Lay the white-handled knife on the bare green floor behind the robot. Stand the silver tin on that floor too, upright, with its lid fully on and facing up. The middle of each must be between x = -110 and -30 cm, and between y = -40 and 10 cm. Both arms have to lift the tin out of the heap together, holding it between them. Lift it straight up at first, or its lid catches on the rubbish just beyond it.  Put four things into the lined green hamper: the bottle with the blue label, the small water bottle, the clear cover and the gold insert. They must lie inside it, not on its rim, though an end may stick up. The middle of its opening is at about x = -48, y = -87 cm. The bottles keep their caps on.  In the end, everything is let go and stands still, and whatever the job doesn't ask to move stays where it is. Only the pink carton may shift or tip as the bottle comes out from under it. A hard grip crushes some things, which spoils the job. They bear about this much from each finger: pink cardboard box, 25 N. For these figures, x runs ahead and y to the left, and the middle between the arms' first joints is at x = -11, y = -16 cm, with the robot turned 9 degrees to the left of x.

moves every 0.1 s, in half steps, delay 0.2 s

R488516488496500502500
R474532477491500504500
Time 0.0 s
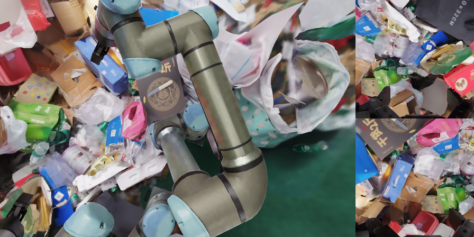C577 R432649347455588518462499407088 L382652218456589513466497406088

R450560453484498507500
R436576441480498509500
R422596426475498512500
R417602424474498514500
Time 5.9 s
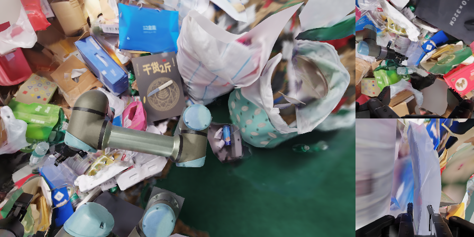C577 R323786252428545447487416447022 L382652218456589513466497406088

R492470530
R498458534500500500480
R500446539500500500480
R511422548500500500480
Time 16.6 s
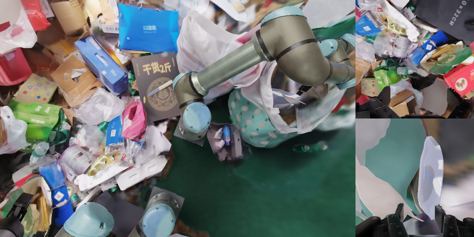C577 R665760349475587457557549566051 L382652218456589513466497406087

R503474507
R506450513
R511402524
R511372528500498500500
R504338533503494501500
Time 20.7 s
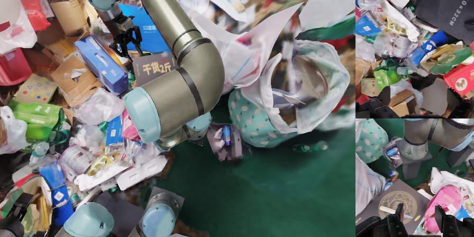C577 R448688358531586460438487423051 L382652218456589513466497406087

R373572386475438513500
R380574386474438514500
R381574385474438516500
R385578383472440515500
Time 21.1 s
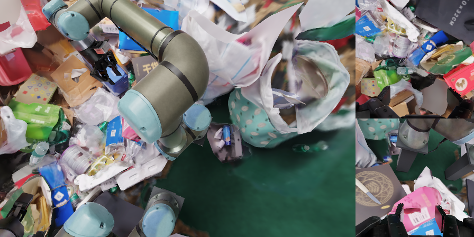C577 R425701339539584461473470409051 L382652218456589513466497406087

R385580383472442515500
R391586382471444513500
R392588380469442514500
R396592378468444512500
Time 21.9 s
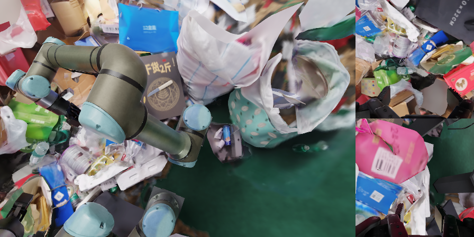C577 R386731296552577463543439433051 L382652218456589513466497406087

R420616383466452511500
R436626389469456510500
R445632393469460510500
R470624415478472505500
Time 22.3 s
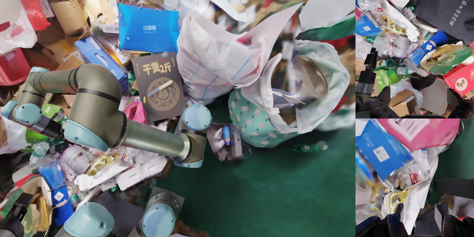C577 R371751275557574464564432463051 L382652218456589513466497406087

R485614434485480505500
R504584461492490502500
R508566474495494502500
R508532490
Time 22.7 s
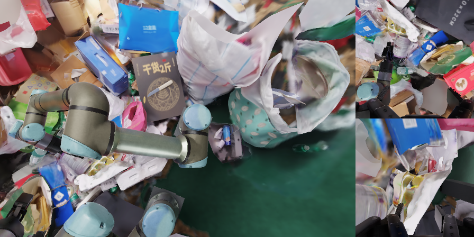C577 R366772261561571465571432484051 L382652218456589513466497406087

R505516496
hold
hold
hold
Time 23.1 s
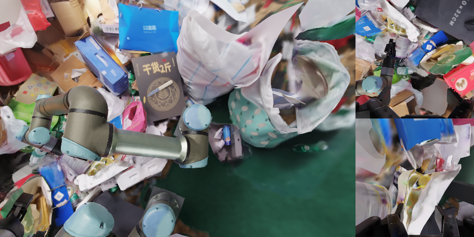C577 R367778259561571465572432486051 L382652218456589513466497406087

R510518493
R520536486
R534556478
R538562476
R541566475
R541564475
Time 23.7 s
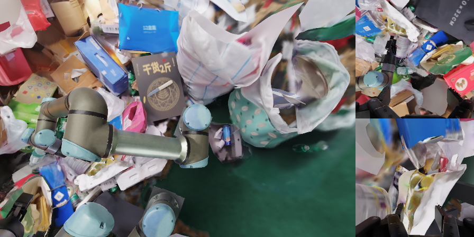C577 R370785256561571465572432486051 L382652218456589513466497406087

R535550480
R527536483
R523524487
R521522488
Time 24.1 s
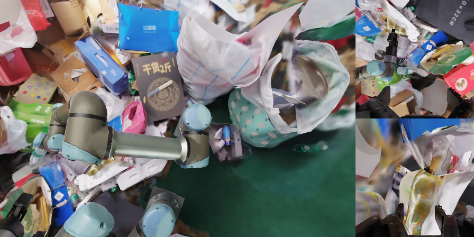C577 R376795252560571465572432486051 L382652218456589513466497406087

R522516490501498497460
R522514490500498496460
R500500500500500500500
R500500500500500500507
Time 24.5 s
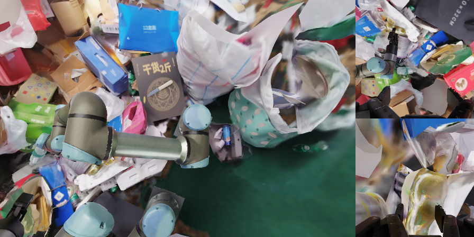C577 R377797252559573465574434486048 L382652218456589513466497406087

R506502499500500500519
R494490507499500498523
R498492505499500498528
R494490505500500500515
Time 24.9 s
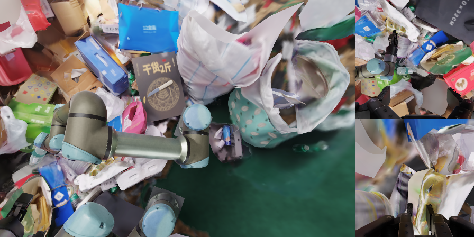C577 R376796253558573465574434486029 L382652218456589513466497406087

hold
hold
R497496499
R497496499
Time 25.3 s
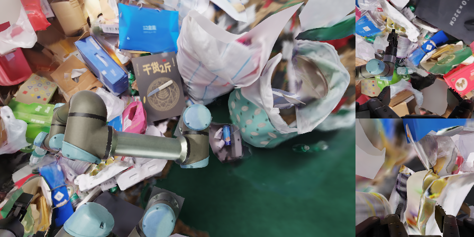C577 R375796253559573465574434486051 L382652218456589513466497406087

hold
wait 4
R502502499500500500506
R502502499501500497506
R504504498501500497506
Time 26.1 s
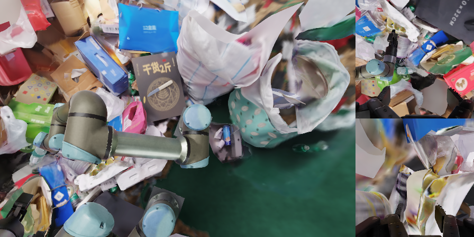C577 R375795253558573465574434486051 L382652218456589513466497406087

R505504498
R508508498
R507508497
R505508498
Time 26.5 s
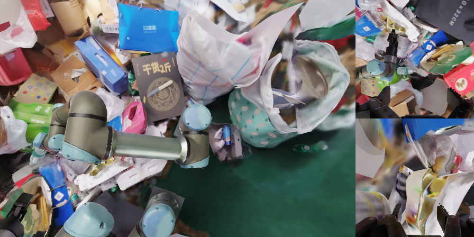C577 R375795253559573465573434485057 L382652218456589513466497406087

R507508497
R508508498
R507508497
R505508498
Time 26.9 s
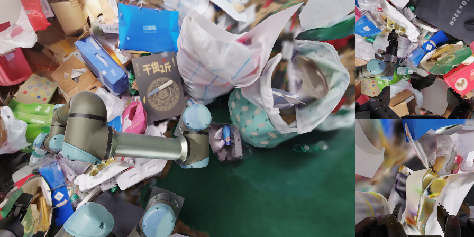C577 R376796253559573465573434485057 L382652218456589513466497406087

R505508498
R507508497499500498500
R507508497
R507508497
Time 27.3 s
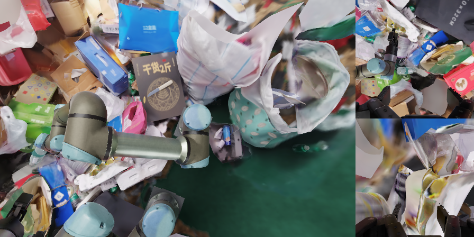C577 R376797252559573465573434485057 L382652218456589513466497406087

R505508498
R507508497499500498500
R507508497
R509508496
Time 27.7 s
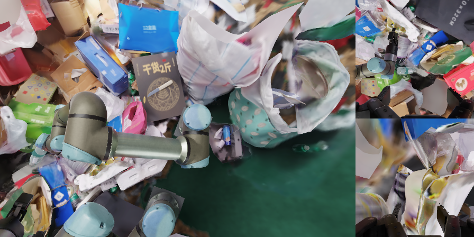C577 R377797252559573465573433486057 L382652218456589513466497406087

R507508497
R507508497501500497500
R505508498
R507508497
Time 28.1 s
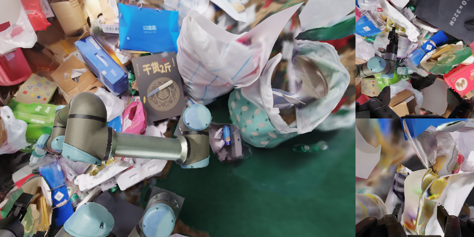C577 R378798252560572465573433486057 L382652218456589513466497406087

R505508498
R506506499
R504504500
R503504501
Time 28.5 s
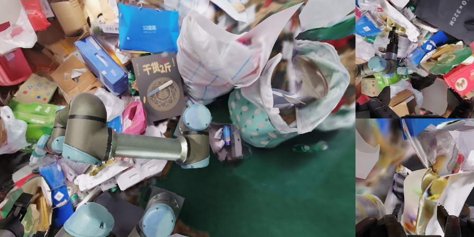C577 R378798251560572465572432485057 L382652218456589513466497406087

hold
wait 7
R502502499499500498460
R503502497499500498460
R503502497500500500460
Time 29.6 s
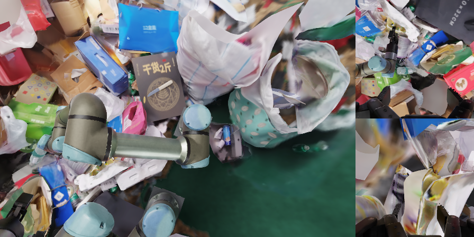C577 R379799251561572465572432485057 L382652218456589513466497406087

R501500497500500500460
R502500499500500500461
R500498500500498500461
R500500500500500500461
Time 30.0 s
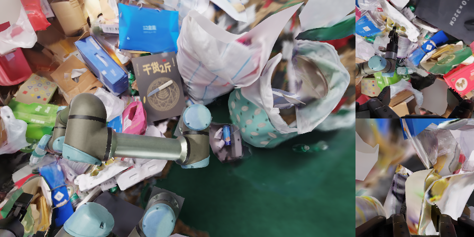C577 R379800251561571465572432485040 L382652218456589513466497406087

hold
hold
hold
hold
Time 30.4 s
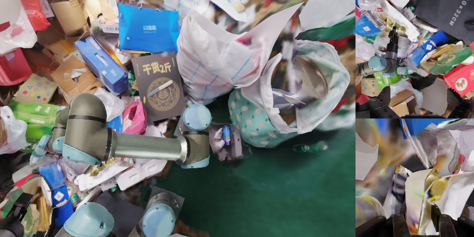C577 R379799251561571465572432486040 L382652218456589513466497406087

R495484502
R490470507
R486456508
R486452508
R485436511
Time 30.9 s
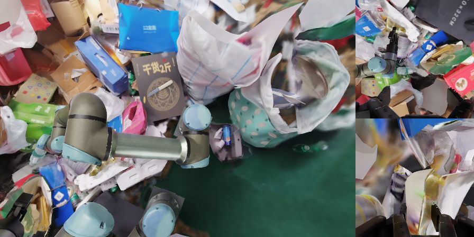C577 R378797251561571465571431486040 L382652218456589513466497406087

R485422516
R487398524
R489384529
R495380533
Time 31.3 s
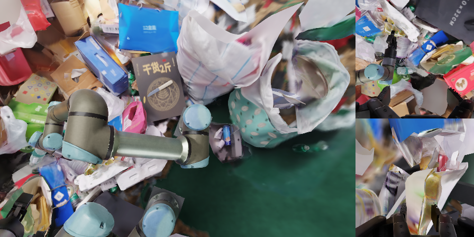C577 R376785254561571465571431486040 L382652218456589513466497406087

R501388535
R506414528
R508436523
R505470511
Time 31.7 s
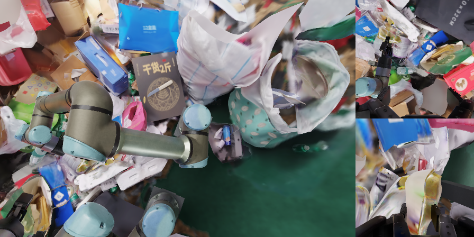C577 R375765259561571465571431486040 L382652218456589513466497406087

R502486505
hold
hold
R510478513
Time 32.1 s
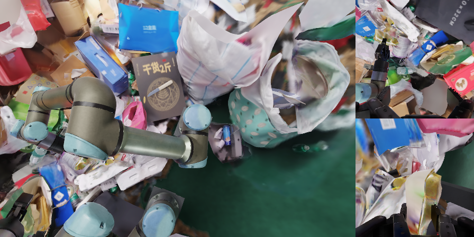C577 R376760261561571465571432486039 L382652218456589513466497406087

R522456523504502500490
R539422548508506498490
R551404563513510499490
R561388586514514498490
R567386593517516499490
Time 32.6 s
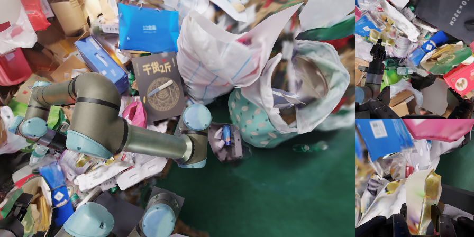C577 R381751266561572466571432482039 L382652218456589513466497406087

R569388603521518497490
R572392604523520496490
R572398610523522498490
R574402614523524498490
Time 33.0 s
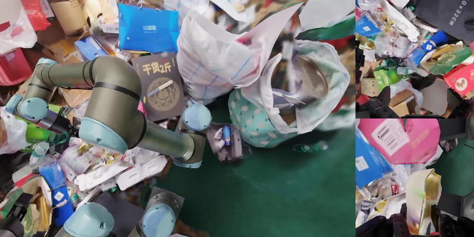C577 R392731283558575468567433468039 L382652218456589513466497406087

R575406615525524497490
R576408617525526497490
R580412617525528497490
R581416619526528499490
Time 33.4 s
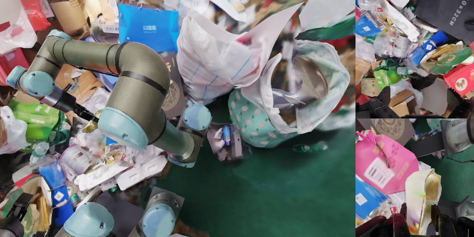C577 R406713304555578471560439449039 L382652218456589513466497406087

R584420618528528498490
R586422617528528498490
R591424617526532499490
R593426616526532499490
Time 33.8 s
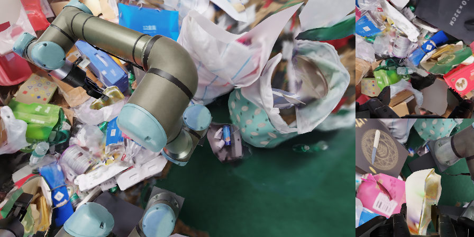C577 R420698325551582475549448430039 L382652218456589513466497406087

R599430615526532499490
R603432611526532499490
R611436608525534502490
R615440603525534502490
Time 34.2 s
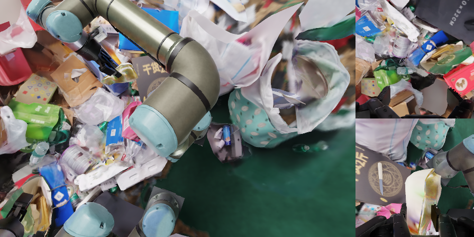C577 R437685346547586479533461414039 L382652218456589513466497406087

R622446598525534502490
R625448595524534500490
R632452587523534503490
R635454584523534503490
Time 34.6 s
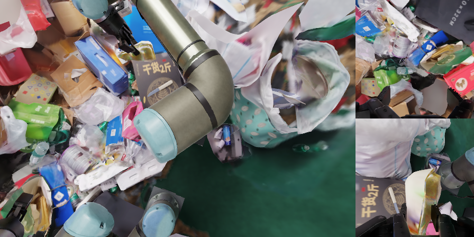C577 R458675364542589483514475404039 L382652218456589513466497406087

R643460573523534503490
R645464568523534503490
R651470556521534503490
R653472551522534505490
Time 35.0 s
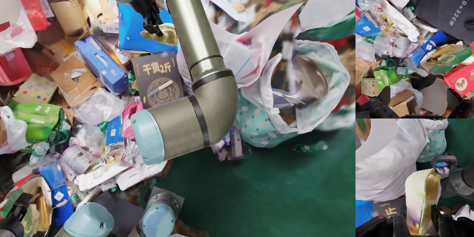C577 R482667379538592488493490401039 L382652218456589513466497406087

R659476540520536504490
R661480534520536506490
R662484523518536505490
R663486516519534507490
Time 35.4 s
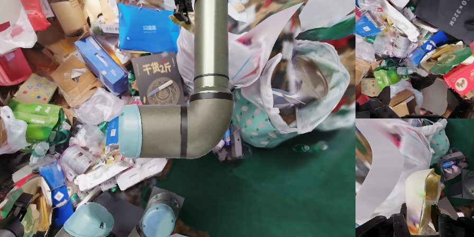C577 R510662388533594492471502404039 L382652218456589513466497406087

R665488504519536507490
R665490500519536507490
R662494490519536507490
R663496485517534508490
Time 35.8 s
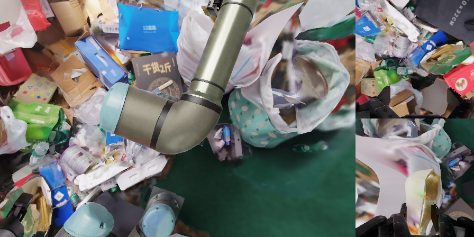C577 R540659391528596496451511414039 L382652218456589513466497406087

R664500478517536508490
R662502474515536509490
R664506469515536509490
R662508465515534509490
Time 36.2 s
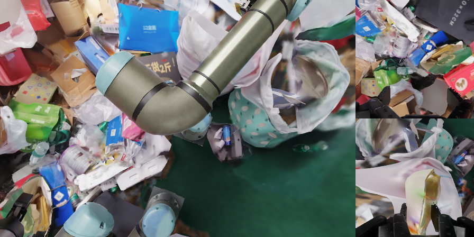C577 R569659388523597501432517428039 L382652218456589513466497406087

R661512462515534509490
R660514460513536509490
R659522458514536511490
R657530459514536511490
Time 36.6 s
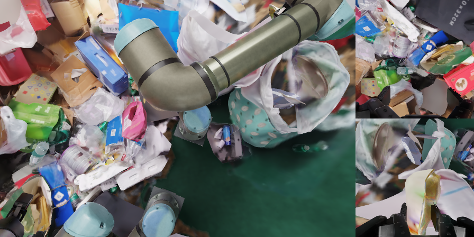C577 R598660381518598506417518447039 L382652218456589513466497406087

R654544461514536511490
R653554463511536510490
R643576467509534511490
R634590472509532511490
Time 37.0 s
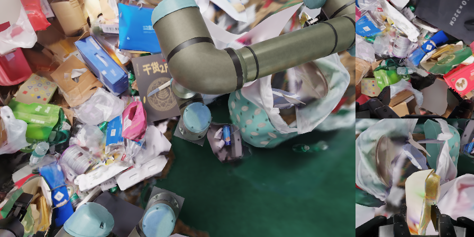C577 R626666374513599510406516468039 L382652218456589513466497406087

R617612482509530511490
R604626488509528511490
R577632500507522510490
R557628505506518508490
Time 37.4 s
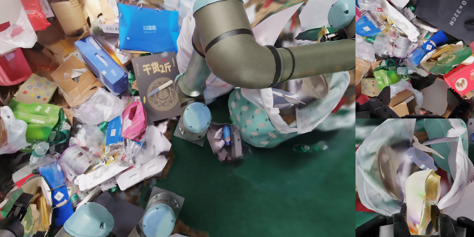C577 R649683369509599514401510488039 L382652218456589513466497406087

R533600509502512505490
R522576505502508504490
R508538503
R503518501
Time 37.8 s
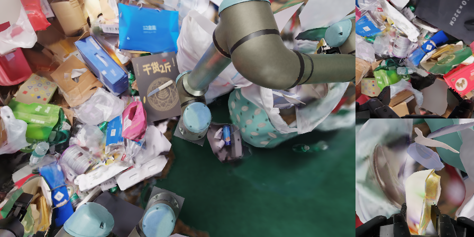C577 R659703370506598516400506499039 L382652218456589513466497406087

hold
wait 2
R500522500
R500542500
R500580500
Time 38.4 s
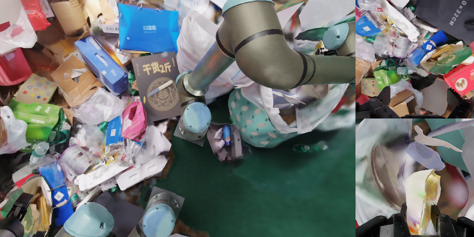C577 R660707370505598516400505500039 L382652218456589513466497406087

R500598500
R500618500
R500620500
R498624501500502500490
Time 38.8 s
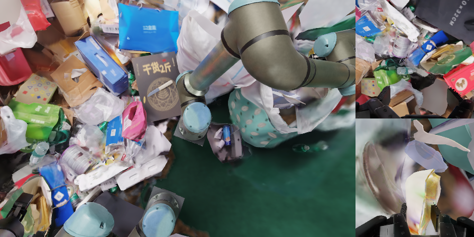C577 R660721370505598516400506500039 L382652218456589513466497406087

R498622501
R500622500
R500622500
R500612500
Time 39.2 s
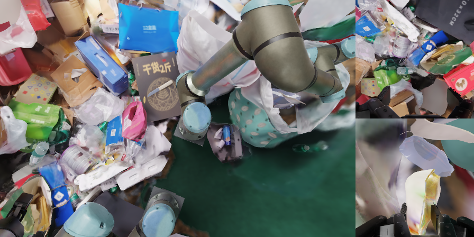C577 R660743370506598517400506501038 L382652218456589513466497406087

R498600501
R500572500
R498552501
R500534500
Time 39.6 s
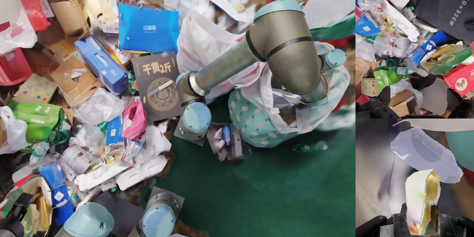C577 R660762370506598517400506501038 L382652218456589513466497406087

R498532501
R500522500500500500522
R500514500500500500522
R500504500500500500522
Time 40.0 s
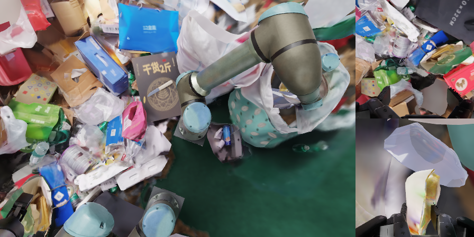C577 R660768370506598517400506501038 L382652218456589513466497406087

R499502498500500500517
hold
hold
hold
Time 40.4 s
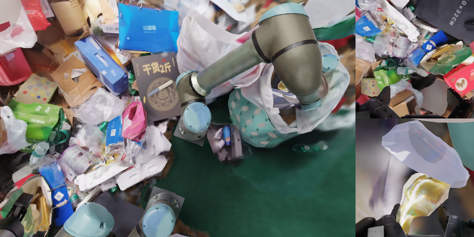C577 R660770370506598517400506501060 L382652218456589513466497406087

hold
R499474498
R498448496
R497400493
R496374491
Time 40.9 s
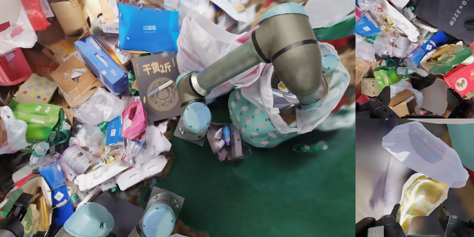C577 R660768370506598517400506501060 L382652218456589513466497406087

R493334490499496498500
R490316492
R482302495499492498500
R477304497499492498500
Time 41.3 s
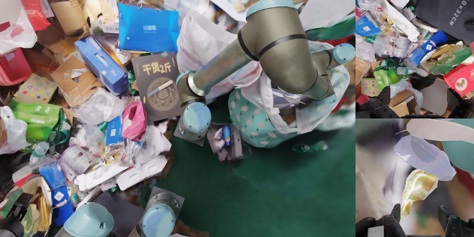C577 R659744369506598516400506500060 L382652218456589513466497406087

R460306505497486499500
R450308512497486499500
R424322521497480499500
R404332526497478497500
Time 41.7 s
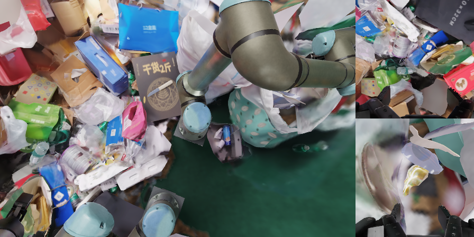C577 R653709369505599516400506494060 L382652218456589513466497406087

R369364536495472498500
R350384542495472498500
R327420546495470498500
R319438547495470498500
